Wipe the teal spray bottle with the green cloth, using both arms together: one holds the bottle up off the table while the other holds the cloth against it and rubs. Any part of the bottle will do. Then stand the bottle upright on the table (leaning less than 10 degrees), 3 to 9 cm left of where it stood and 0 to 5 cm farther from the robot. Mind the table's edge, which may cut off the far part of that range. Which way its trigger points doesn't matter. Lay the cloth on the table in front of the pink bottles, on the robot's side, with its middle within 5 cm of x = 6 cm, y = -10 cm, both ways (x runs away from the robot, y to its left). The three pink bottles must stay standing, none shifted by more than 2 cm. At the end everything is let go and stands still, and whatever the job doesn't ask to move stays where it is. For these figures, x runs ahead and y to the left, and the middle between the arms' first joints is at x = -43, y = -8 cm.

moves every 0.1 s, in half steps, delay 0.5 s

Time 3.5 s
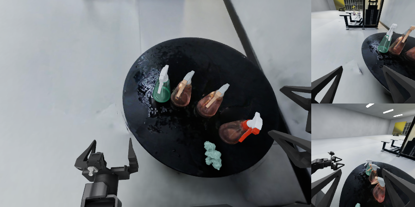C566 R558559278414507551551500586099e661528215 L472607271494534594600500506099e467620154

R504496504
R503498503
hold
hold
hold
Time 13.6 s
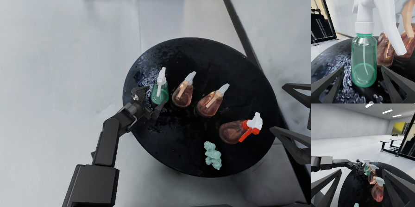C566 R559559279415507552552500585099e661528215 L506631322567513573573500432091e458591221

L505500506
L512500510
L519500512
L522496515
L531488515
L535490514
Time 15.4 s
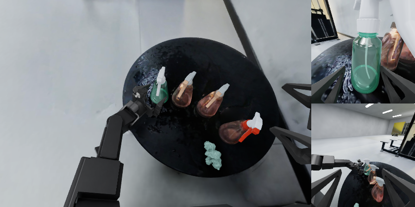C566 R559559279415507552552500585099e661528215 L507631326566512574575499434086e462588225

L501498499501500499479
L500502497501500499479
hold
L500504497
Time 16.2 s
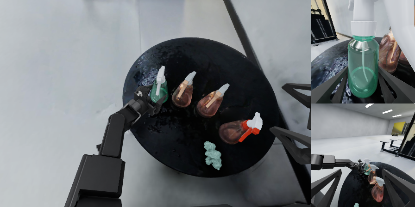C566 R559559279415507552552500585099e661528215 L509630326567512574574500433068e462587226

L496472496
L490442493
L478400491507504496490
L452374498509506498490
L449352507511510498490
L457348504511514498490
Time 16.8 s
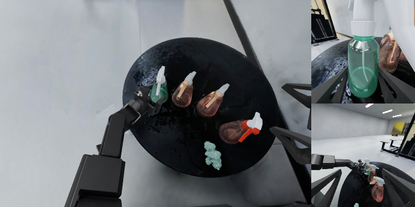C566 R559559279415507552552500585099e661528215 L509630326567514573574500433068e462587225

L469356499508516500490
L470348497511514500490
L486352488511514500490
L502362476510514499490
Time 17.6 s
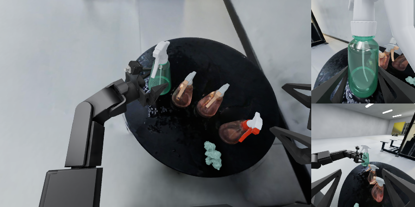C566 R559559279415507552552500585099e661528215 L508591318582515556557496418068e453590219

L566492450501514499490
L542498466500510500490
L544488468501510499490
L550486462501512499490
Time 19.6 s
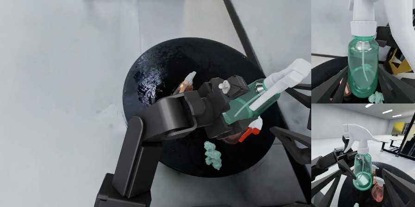C566 R559559279415507552552500585099e661528215 L553570284596512524524499403068e472599216

L510504490
L515502489
L518500487e494496503
L518498487e490494504
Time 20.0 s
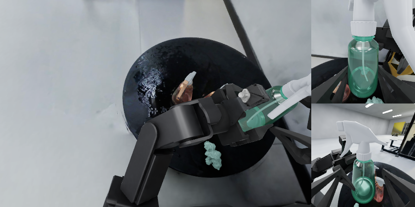C566 R559559279415507552552500585099e661528215 L560570280597512523523499403068e474600216

L506502489
L493498501
L490498504
L490500504
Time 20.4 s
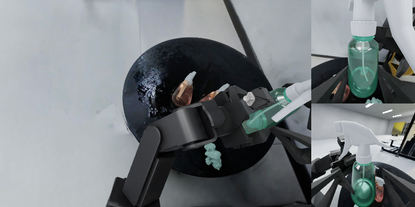C566 R559559279415507552552500585099e661528215 L561570279596512524524499403068e475601215

L491500502
L491500502
L493500501
L496500501
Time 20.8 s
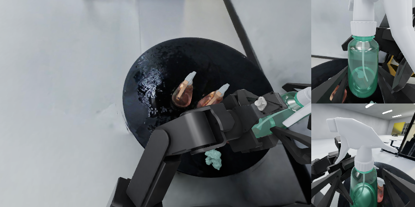C566 R559559279415506552552500585099e661528215 L565570277597511523523499403068e475601216

hold
hold
hold
R500500500500500500471 L496506501
R500500500500500500471 L493510501
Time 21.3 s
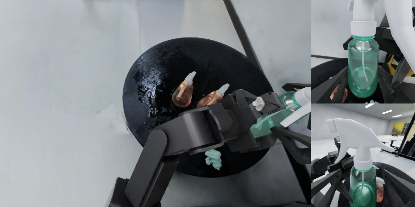C566 R559559279415506552552500585099e661528215 L563570278597512523523499403068e474601215

R500500500500500500483 L492512500
R500500500500500500465 L496510501
R500500500500500500466 L500508500e493498501
R500500500500500500478 L500508500e493498501
R500500500501500501482 L500508500
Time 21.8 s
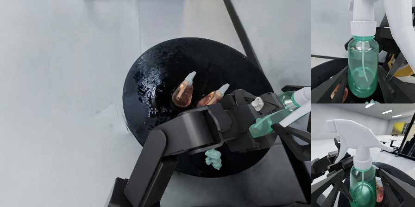C566 R559559279415506552552500585069e661528215 L563570278597512523523500403068e473601215

R500498500501500501482 L500506500
R500498500499500501482 L500506500
L500506500
L500506500
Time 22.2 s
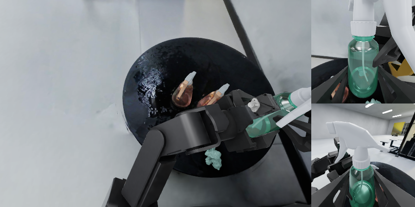C566 R559559279415507552552500585053e661528215 L562571278597511523524500403068e472600215

L500504500
hold
L500502500499502501534
L500502500499502501534
L500500500500500500527
L498494504500498497507
L500496503
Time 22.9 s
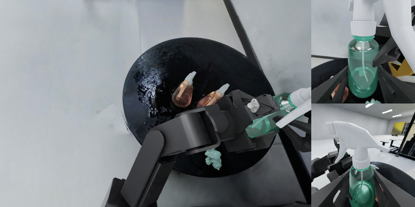C566 R559559279415507552552500585053e661528215 L562571278597511523524500403068e472600215

L499496501
hold
L473496495
L447492487
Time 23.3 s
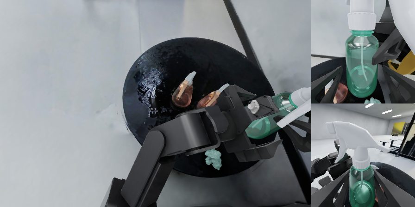C566 R559559279415506552552501585053e661528215 L562572277597513523523500403099e471600215

L421492486
L417496481501494501500
L429496479500494503500
L440512468497486503500
L448532464497476506500
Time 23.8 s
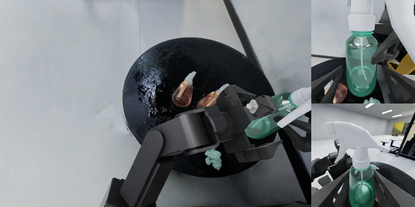C566 R559559279415506552552501585053e661528215 L559571276597512522522499402099e468600214

L461540457497480506500
L483544458495482507500
L496548466497476508500
L506546459497480503500
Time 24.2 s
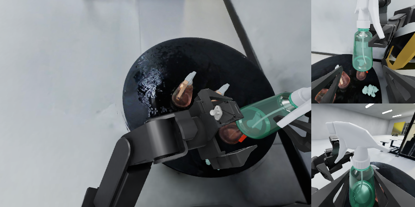C566 R559559279415506552552501585053e661528215 L546571274596514526526498403099e460602209

L512552457494482503500
L517546462496478504500
L518540461496482501500
L522546456494484500500
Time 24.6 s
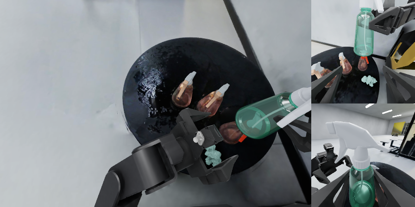C566 R559559279415506552552501585053e661528215 L540581269589522541542497409099e457609196

L518554461496478504500
L526550457493484501500
L531550457493484501500
L525552468494480505500
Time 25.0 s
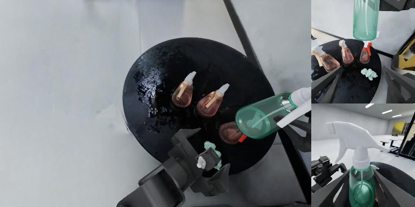C566 R559559279415506552552501585053e661528215 L540593264579529554557497418099e462616182

L530550464492484500500
L531556469493482501500
L528560477491480505500
L535564476489484502500e534502466
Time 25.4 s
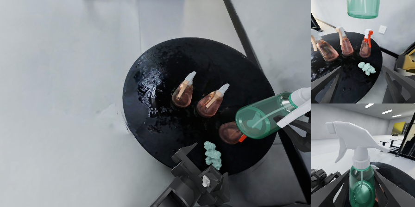C566 R559559279415506552552501585053e661528215 L541605258568535565570498428099e469620168

L529542481492492500500e510500488
L525536488494496503500
L517534495496492504500
L520540492493492504500
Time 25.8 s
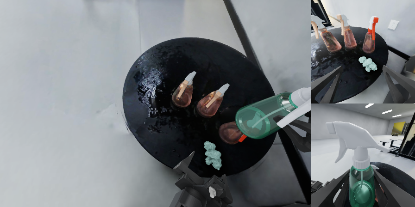C566 R559559279415506552552501585053e661528215 L544616254553540575581500442099e477622157

L527532488494494500500
L522524491494496500500e503500506
L517522492494496500500e492500512
L520518492499500501500
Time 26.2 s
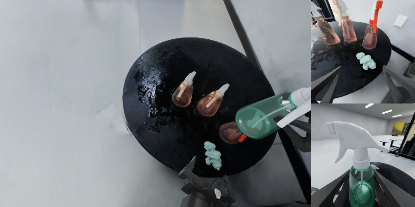C566 R559559279415506552552501585053e661528215 L546622254547543577585500448099e480622154

L508516503498498504500
L508516503498498504500
L511508503e494500517
L510502502e491500517
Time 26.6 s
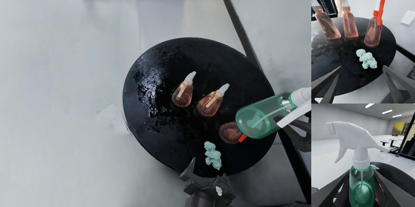C566 R559559279415506552552501585053e661528215 L548627253542545579589498454099e484622153

L513496502
hold
hold
hold
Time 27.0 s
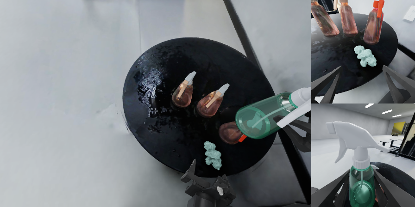C566 R559559279415506552552501585053e661528215 L549631253539548579590499456099e483622154

hold
hold
hold
hold
hold
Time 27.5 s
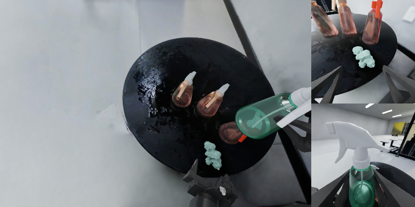C566 R559559279415506552552501585053e661528215 L551631253540547579589499455099e483622156

L515514522500486500500
L525524539500476500500
L541524533496484498500
L531514531499492499500e524498543
L511514533501492501500e497498552
L513518529
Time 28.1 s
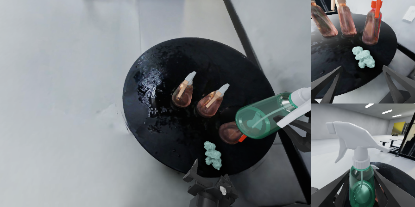C566 R559559279415506552552501585053e661528215 L549632254536547581591501459099e485622157

L511520520
L509518513497498500500
L508508514e497496530
L509502516e494496535
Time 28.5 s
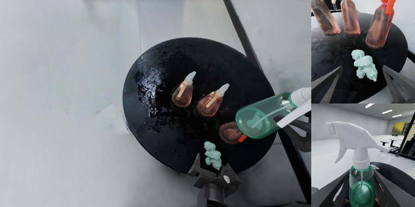C566 R559559279415506552552501585053e661528215 L555635262529546584595500468099e492622162

L518496516503502500500
L502508511
L504514507497496500500
L504504507499496499476e496496520
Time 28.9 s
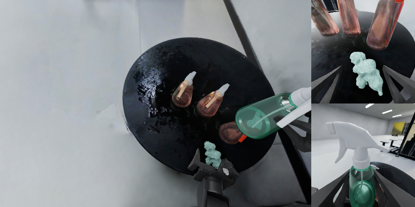C566 R559559279415506552552501585053e661528215 L555640265527548583595499470099e491622168

L504498504500498500476e494496520
L513490502504504502487
hold
L497504497
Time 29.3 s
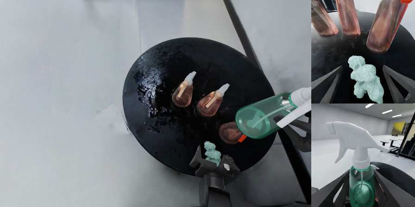C566 R559559279415506552552501585053e661528215 L557640267527547584595500469099e490621172

L497504497
L497504497499500501460
L497504497499500501460
L499500499500500500460
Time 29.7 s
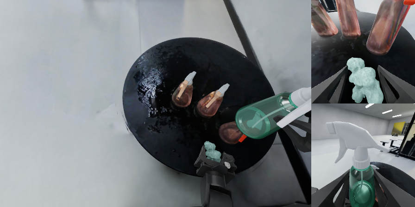C566 R559559279415506552552501585053e661528215 L558639268527547584595499470074e490621175

L499500499500500500471
L499502499500500500471
L499500499500500500471
hold
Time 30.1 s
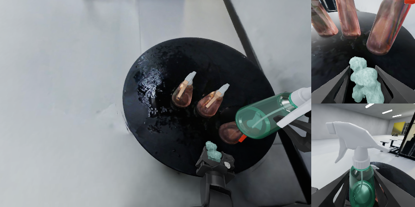C566 R559559279415506552552501585053e661528215 L558639268527547584595499470050e490621175

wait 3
L499476493
L496448487
L494414479506510495490
L498388472509518492490e446496515
L487382466510518493490e437494517
L489378467513522493490
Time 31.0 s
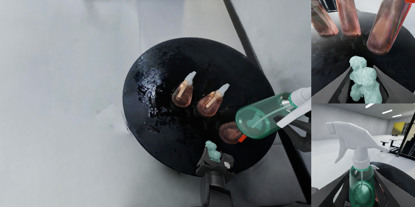C566 R559559279415506552552501585053e661528215 L558639268526548584595500470050e489621175

L488366475515520489490
L490364477515520489490
L496364484513520491490
L500364494514518492490
